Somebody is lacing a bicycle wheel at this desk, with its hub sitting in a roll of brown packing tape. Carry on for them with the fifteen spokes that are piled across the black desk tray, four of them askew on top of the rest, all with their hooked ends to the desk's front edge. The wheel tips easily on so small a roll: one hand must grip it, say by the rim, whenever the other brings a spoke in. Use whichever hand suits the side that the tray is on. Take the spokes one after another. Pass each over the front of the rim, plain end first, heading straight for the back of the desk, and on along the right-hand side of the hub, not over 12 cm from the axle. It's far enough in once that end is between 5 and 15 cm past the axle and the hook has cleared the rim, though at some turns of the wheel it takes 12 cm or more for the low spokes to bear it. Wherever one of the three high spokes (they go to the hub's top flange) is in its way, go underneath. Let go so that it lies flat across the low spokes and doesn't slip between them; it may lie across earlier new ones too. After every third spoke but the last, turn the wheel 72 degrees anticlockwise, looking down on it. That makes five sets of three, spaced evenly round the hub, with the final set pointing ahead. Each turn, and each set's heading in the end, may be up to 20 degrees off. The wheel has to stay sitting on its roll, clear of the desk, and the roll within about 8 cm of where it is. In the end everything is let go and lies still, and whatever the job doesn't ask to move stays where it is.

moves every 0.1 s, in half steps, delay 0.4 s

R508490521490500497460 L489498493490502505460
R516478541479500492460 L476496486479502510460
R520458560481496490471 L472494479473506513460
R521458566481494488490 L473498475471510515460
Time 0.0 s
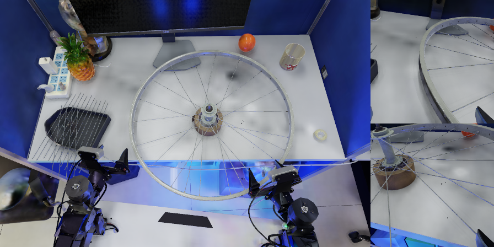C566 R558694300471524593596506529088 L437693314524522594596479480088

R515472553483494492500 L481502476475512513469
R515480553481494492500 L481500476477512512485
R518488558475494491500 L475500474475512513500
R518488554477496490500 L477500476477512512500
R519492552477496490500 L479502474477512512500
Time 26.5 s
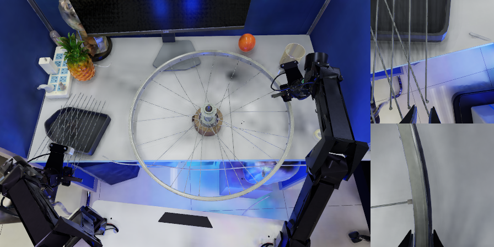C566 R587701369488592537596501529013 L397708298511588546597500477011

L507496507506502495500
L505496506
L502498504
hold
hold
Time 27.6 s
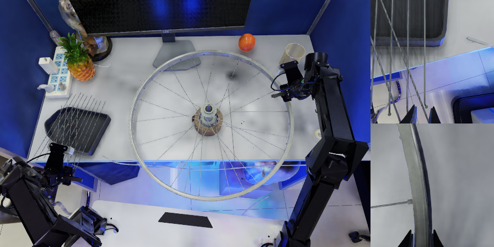C566 R587701369488592537596501529013 L399708300514586549597499475011

L499518512
L499518510
L497516508
L497514508
L497514508
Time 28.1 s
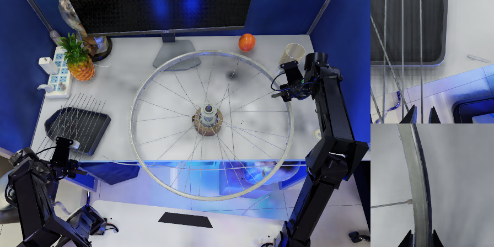C566 R587701369488592537596501529013 L401711306515586549597498474011

L499514508
L498512504
L496506500
L496504498
L496504498
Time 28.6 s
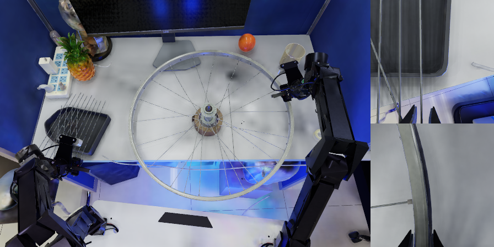C566 R587701369488592537596501529013 L401714308515586549597498474011

L496504498
L496504498
L498502498
hold
hold
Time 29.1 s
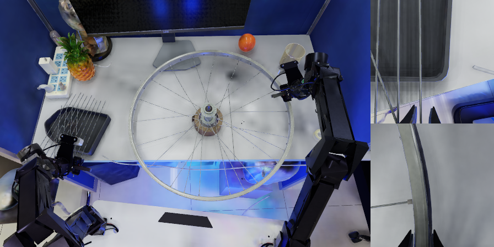C566 R587701369488592537596501529013 L401715309514586549597498474011

hold
L500500500500500500489
L500500500500500500489
hold
hold
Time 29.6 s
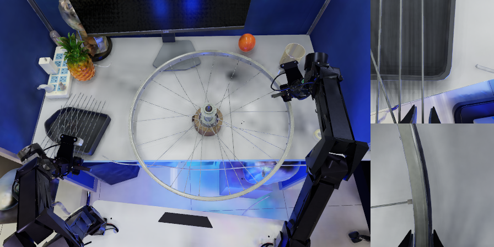C566 R587701369488592537596501529013 L401715309513586548597499475011

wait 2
L500484500
L500468500
L509448493
L522438482
L518460484
L509486491
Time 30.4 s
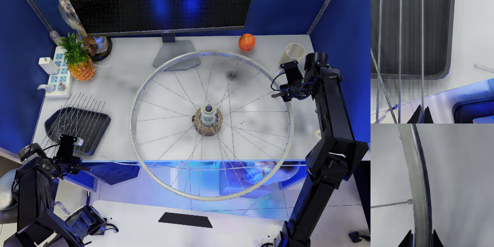C566 R587701369488592537596501529013 L401713309513586548597499475001

L504500496
hold
hold
hold
L526484495500498498500
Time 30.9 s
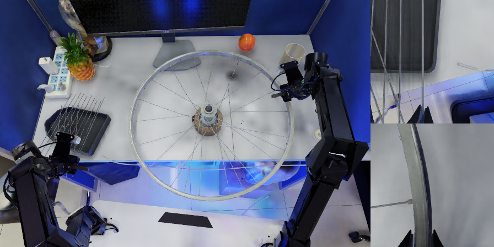C566 R587701369488592537596501529013 L403705307513586549597499475001

L553472488499494494500
L551474489499492492500
L549478485497490490500
L556474482497490490500
L566470479497490490500
L547480483495490492500
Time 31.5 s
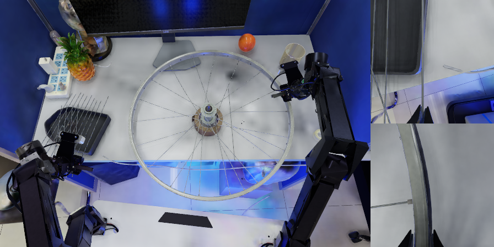C566 R587701369488592537596501529013 L409701306514586549597498476001

L542480482495488490500
L552476481497488490500
L564472475497488490500
L543480484497488492500
L538482482497486492500
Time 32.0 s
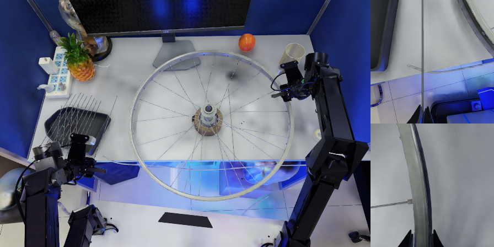C566 R587701369488592537596501529013 L423695302517586548598491480001

L550478477497488492500
L558472474497486490500
L537482484497484492500
L536484482497484492500
L548480475497486494500
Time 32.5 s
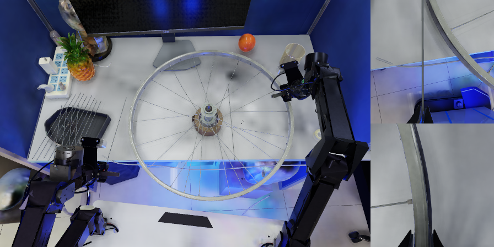C566 R587701369488592537596501529013 L436690296521585547598485484001

L557476470499486492500
L536484482501484494500
L534484480501484492500
L545482473499488492500
L555480466499488490500
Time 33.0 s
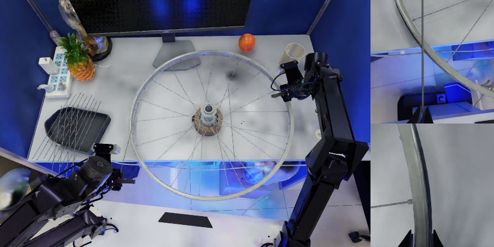C566 R587701369488592537596501529013 L450685289525585545597478487001

L538484478501488492500
L536486478501488492500
L545486469501490492500
L554484462501490490500
L538488476501490494500
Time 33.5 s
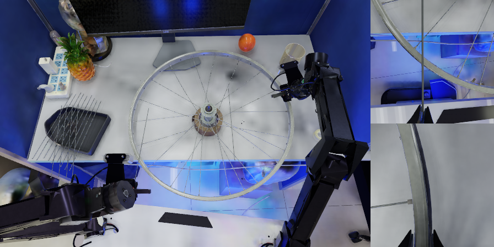C566 R587701369488592537596501529013 L463681281528585545596472493001

L538490476503492494500
L547490467503492492500
L556492460503492490500
L540492476503492492500
L542494474503494490500
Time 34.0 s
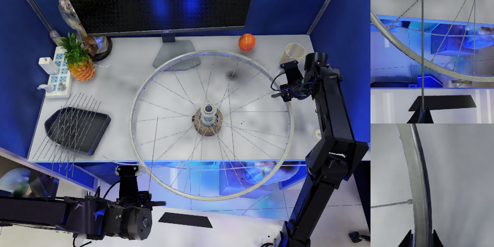C566 R587701369488592537596501529013 L473678273530584544595468497001

L549494465503496490500
L560496456503496490500
L543496471503494492500
L541498472503494492500
L549500465505496489500
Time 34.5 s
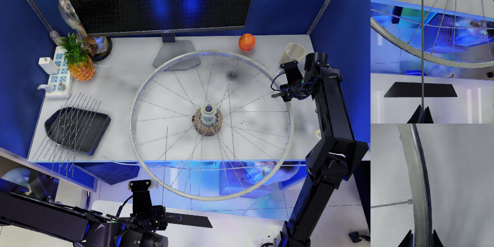C566 R587701369488592537596501529013 L484678263533583545593463500001

L558504456505496489500
L541502470503496492500
L541502472503496492500
L546504463505496491500
L556510454505498489500
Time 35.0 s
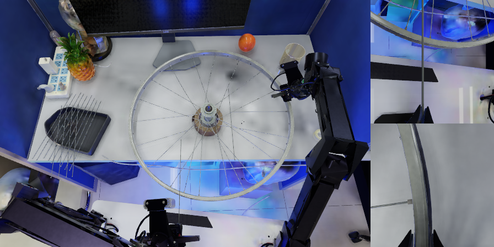C566 R587701369488592537596501529013 L496679252537581545591458501001

L539506470505498491500
L541506470505498491500
L546508463505498491500
L554514454505498491500
L539508470505498491500
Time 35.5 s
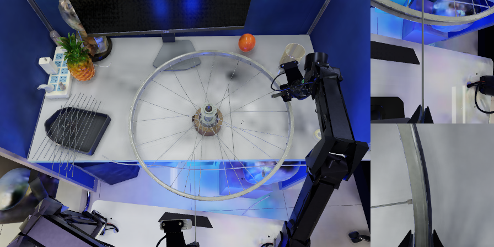C566 R587701369488592537596501529013 L506682242540580545589454502001

L539508470505498491500
L546510463505498491500
L552516454505498491500
L535510468505498493500
L537508470505498493500
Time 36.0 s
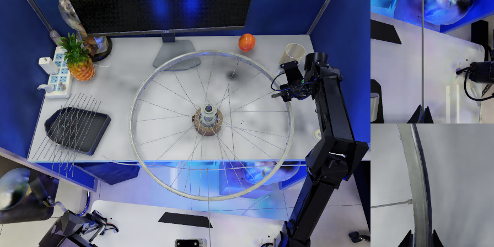C566 R587701369488592537596501529013 L516685232543577546587450503001

L544510463507498491500
L550518457507498491500
L535510470507498493500
L538508474506498495500
L545510469508500495500
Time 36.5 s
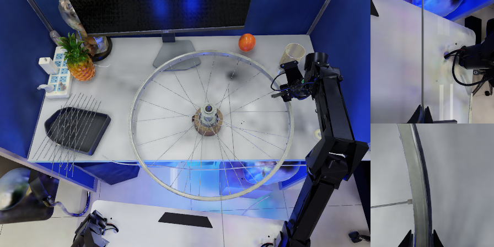C566 R587701369488592537596501529013 L527690221546575547584446503001

L552520462508500495500
L532512479508500497500
L517504526507500505500
L515498565505498512500
L516498575503500514500
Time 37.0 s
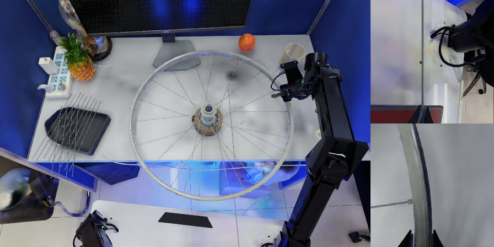C566 R587701369488592537596501529013 L538695211549573548582443503001

L506494576502502516500
L499492570500504516500
L497492573500504518500
L498492581502504520500
L494492581502504522500
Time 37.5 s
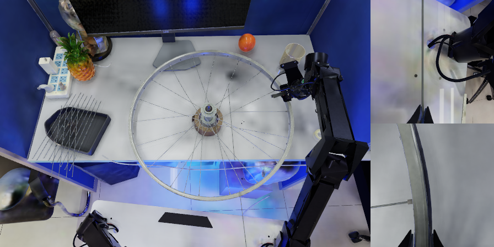C566 R587701369488592537596501529013 L543698219543576549586449504001

L492494579500504522500
L492492577500504522500
L494490579500506522500
L494490577500506522500
L494496577500506522500
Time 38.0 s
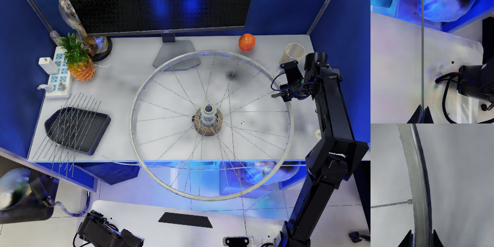C566 R587701369488592537596501529013 L543698236531582547593463504001

L492502577500504520500
L492502577500504518500
L494500579501504512500
L494500579501504508500
L496500577501504506500
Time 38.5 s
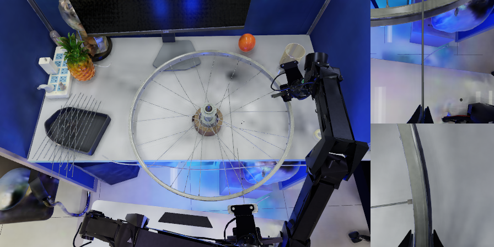C566 R587701369488592537596501529013 L542697256517588544598479504001

L498494577
L498494577502504502500
L500496576502504504500
L500498576502504504500
L500502578504504504500
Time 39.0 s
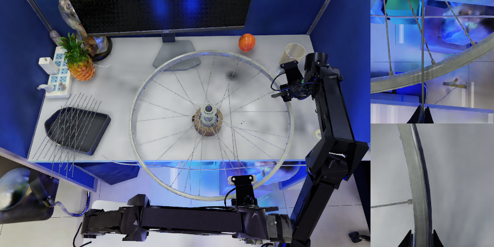C566 R587701369488592537596501529013 L542699273511590543599485504001

L498508577504504504500
L500508574506504503500
L501506568506504501500
L502504558506504501500
L501502548506504501500
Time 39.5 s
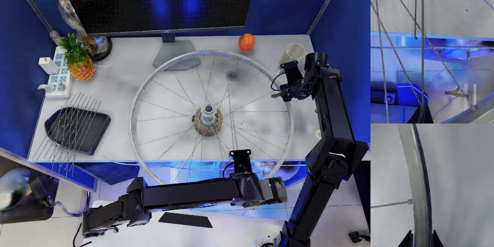C566 R587701369488592537596501529013 L541699291510590543599487504001

L502502534
L501504526
L500506522504502504500
L500508522
L498508520504500504500
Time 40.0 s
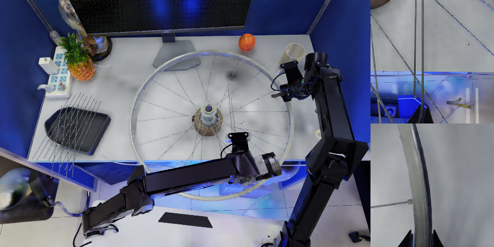C566 R587701369488592537596501529013 L541701305510589545599488502001

L498506520504500504500
L500504520504500504500
L498504520504502504500
L496502519505502506500
L497500512504500504500
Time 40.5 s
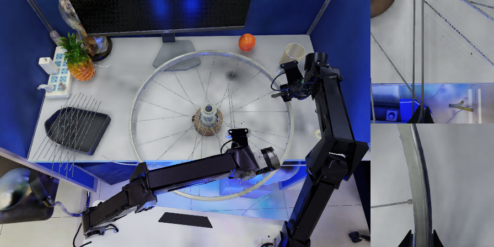C566 R587701369488592537596501529013 L541704309509589545599490502001

L495500509
L495496507
L495496507
L495496507
L495496507
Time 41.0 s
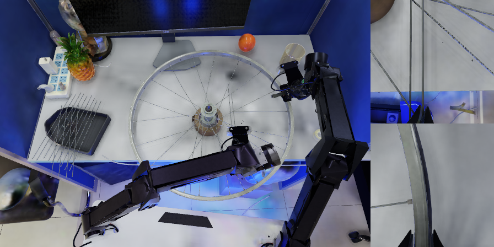C566 R587701369488592537596501529013 L542705311508589545600491501001

L496498504
hold
hold
hold
hold
L500500500500500500514
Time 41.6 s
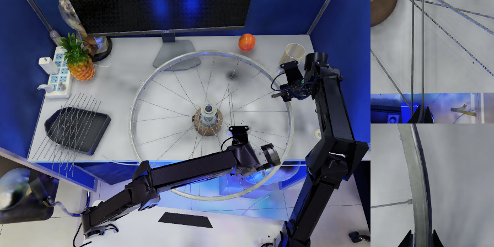C566 R587701369488592537596501529013 L541705312507588547600491502001

L500500500500500500510
L500500500500500500506
hold
hold
hold
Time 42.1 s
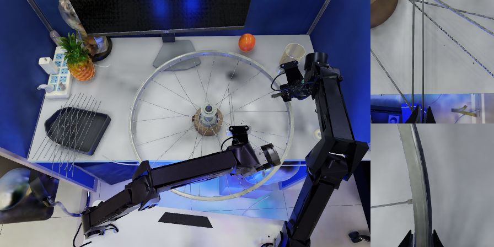C566 R587701369488592537596501529013 L541705312507588547600492501007

L493466489501500494500
L488434479501500490500
L466430481501500488500
L444452484501498492500
L434472489
L461482496499498494500
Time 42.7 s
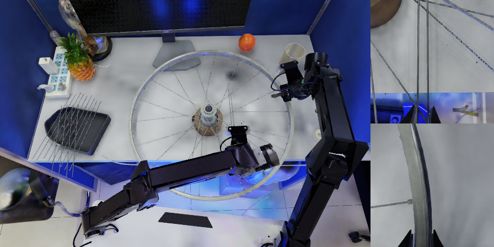C566 R587701369488592537596501529013 L540702311507588547600491501011

L460488500
L445498498500498498500
L433496497
L456494499
L454494499
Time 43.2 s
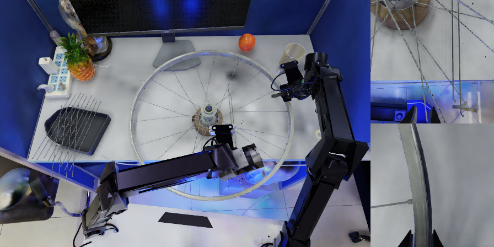C566 R587701369488592537596501529013 L527693308510587548599488501011

L443498498500500498500
L431496497
L456496499
L455498497500500498500
L443500496
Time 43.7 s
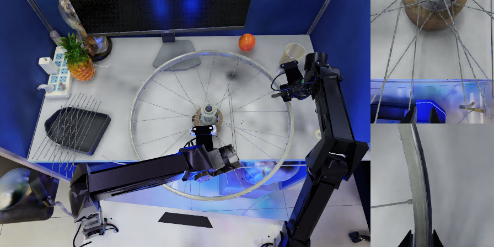C566 R587701369488592537596501529013 L512693307508587548599489502011

L429498495498500500500
L454496499
L455500497498500500500
L441502494
L429500495
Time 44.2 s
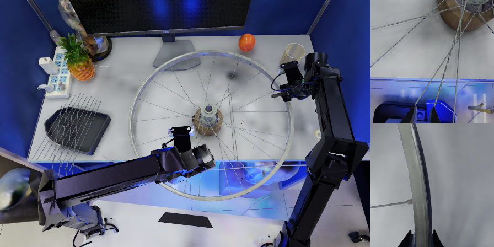C566 R587701369488592537596501529013 L496692306507587549599490503011

L453500497500500500500
L453502497
L439502496498502502500
L429500495
L451502495
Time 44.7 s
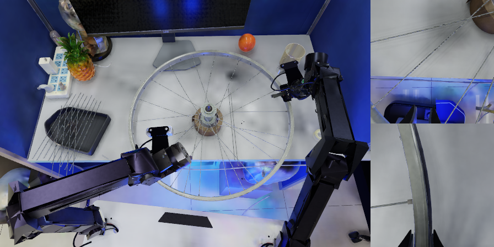C566 R587701369488592537596501529013 L481691306506587549599491504011

L451504495498502502500
L441504494
L429502493498500502500
L453502495
L453504493
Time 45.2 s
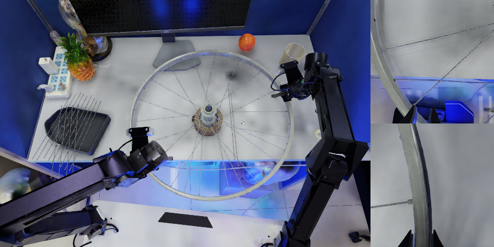C566 R587701369488592537596501529013 L467691305505587549600492505011

L441506494498502500500
L429504493
L455504495496504502500
L455506493496506502500
L443508494
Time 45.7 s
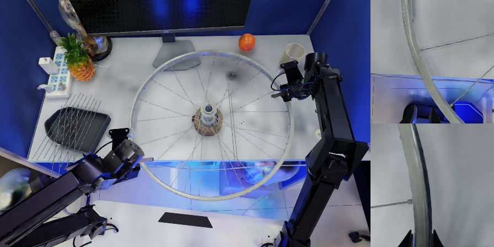C566 R587701369488592537596501529013 L451691305503587550600493506011

L433506493498504502500
L457504494
L457506494498506500500
L445508494
L437508494500506500500
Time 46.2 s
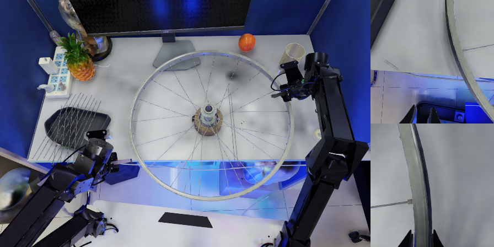C566 R587701369488592537596501529013 L435691303500587550600495508011

L462504498500510500500
L462506498500510500500
L447510495502508498500
L437512494502508498500
L462506500502510498500
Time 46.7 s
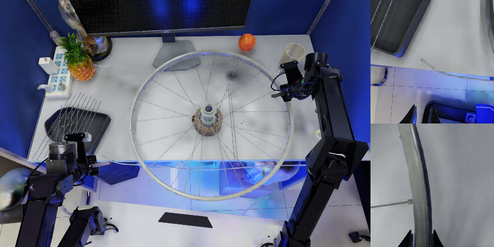C566 R587701369488592537596501529013 L420692301497587549599497511011

L462506502504510500500
L448510499506508499500
L436512499506506499500
L456506505506508499500
L456508505508508501500
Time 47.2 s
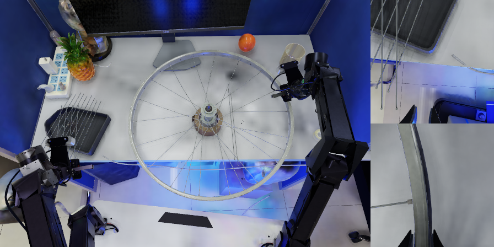C566 R587701369488592537596501529013 L406695299497588548599498511011

L446514500508506501500
L439518498508506501500
L454512501508506501500
L464510502508506503500
L472510503508504501500
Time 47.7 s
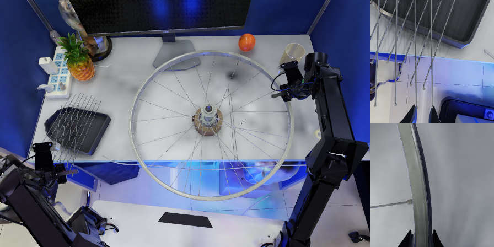C566 R587701369488592537596501529013 L393699296497588547599498511011

L476512502508504501500
L482510504508504499500
L486506505508504499500
L489504507508502499500
L491504507508502499500
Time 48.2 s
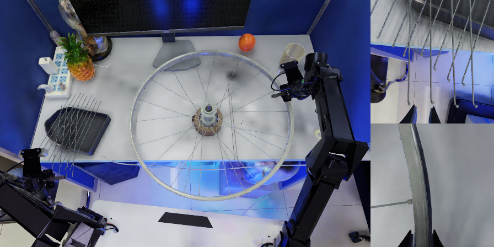C566 R587701369488592537596501529013 L383704293496588547599499510011

L491506507508502499500
L491506507508502499500
L493502507508502497500
L497498508508502497500
L499496512508502499500
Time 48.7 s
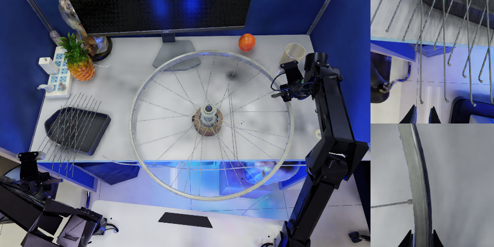C566 R587701369488592537596501529013 L379707291495588547600500510011

L499494512508502499500
L499494512508502499500
L501494512508502497500
L499496508506500499500
L498498504
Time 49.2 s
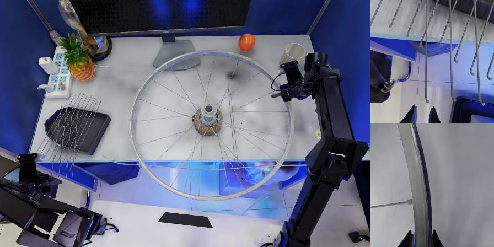C566 R587701369488592537596501529013 L378708291496588547600500509011

hold
hold
hold
hold
L501512512
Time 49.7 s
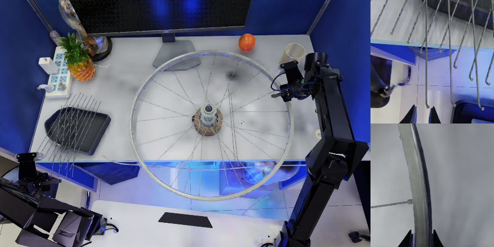C566 R587701369488592537596501529013 L378707292496587550600500509011

L500520522
L496522523
L493514511
L495512507
L497514508
L497516508
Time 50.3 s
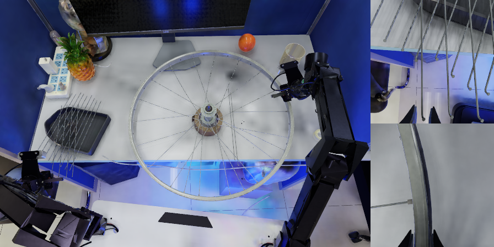C566 R587701369488592537596501529013 L379710295497586551600499508011

L495514509
L495514509
L495514509
L496512504
L496508500
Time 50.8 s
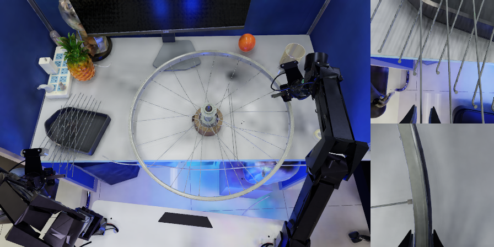C566 R587701369488592537596501529013 L378712298497586551600499508011

L496504498
L498504498
L498504496
L498504496
L498502498
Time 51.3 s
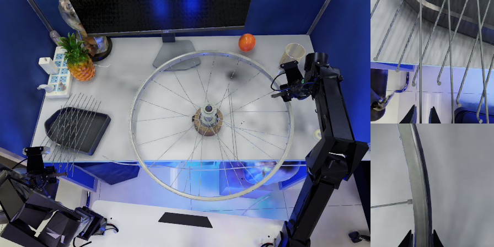C566 R587701369488592537596501529013 L378714300497586551600499508011

hold
hold
hold
L500500500500500500489
L500500500500500500489
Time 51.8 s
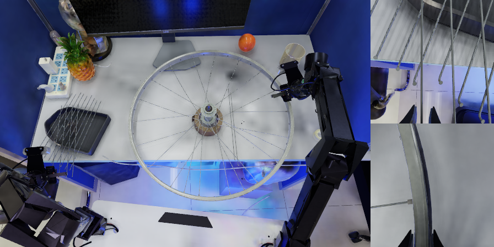C566 R587701369488592537596501529013 L378715299496586550600499509011

hold
hold
hold
hold
L500484500
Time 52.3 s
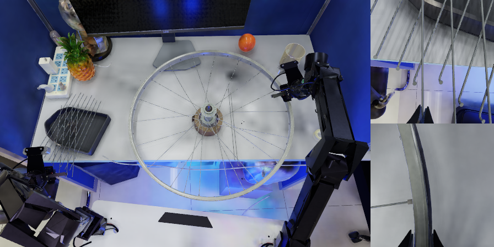C566 R587701369488592537596501529013 L378715299496587550600499509001

L500468500
L511448491
L524438481
L521460486
L513488493
L508500497
L504500500
hold
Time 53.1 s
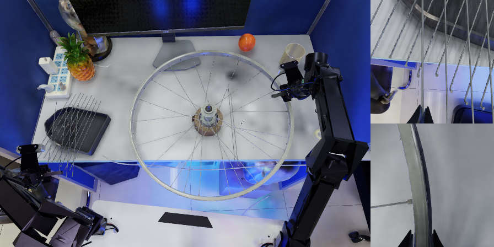C566 R587701369488592537596501529013 L379705298495586550600501510001

hold
hold
hold
hold
hold
hold
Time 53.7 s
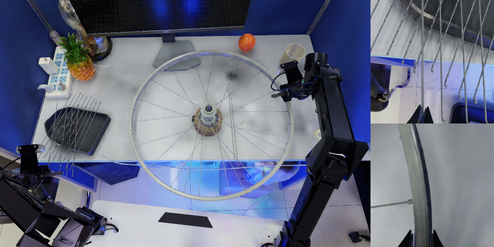C566 R587701369488592537596501529013 L380704297496587550600500509001

L530490501502502498499
L559482502501502494499
L556486500499500492499
L558488498499498492500
L566486499499498492500
